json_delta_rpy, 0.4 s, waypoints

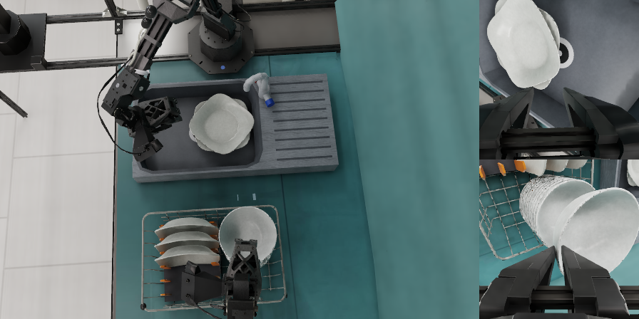R 32 -220 261, 7 42 -90, 10 90 43, 3. L -136 170 134, 55 11 -83, -80 -21 -56, 33. Camera 14 -285 1275, 2 29 -96, 100 -6 0

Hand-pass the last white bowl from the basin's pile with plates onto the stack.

{"right": {"position": {"x": -0.2, "y": -0.6, "z": -8.9}, "rotation": {"roll": -0.2, "pitch": -0.1, "yaw": 0.4}, "grip": 0.00}, "left": {"position": {"x": 4.0, "y": 20.6, "z": -51.5}, "rotation": {"roll": 3.4, "pitch": -10.3, "yaw": -11.7}, "grip": 0.55}}
